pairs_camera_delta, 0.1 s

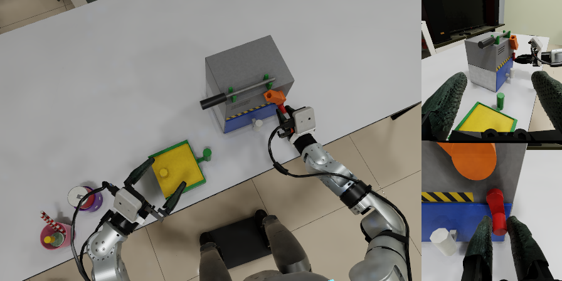R 195 -80 830, -35 -76 55, 93 -35 11, 16. L -94 71 640, 59 -75 30, 80 57 -17, 74. Camera 869, 0 -29 -96

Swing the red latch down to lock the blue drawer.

R: position x=-7 y=+3 z=+0 rotation rx=+0.1 ry=+0.0 rz=-0.2 grip=-16 | L: position x=+0 y=+0 z=+0 rotation rx=+0.0 ry=+0.1 rz=-0.1 grip=+1
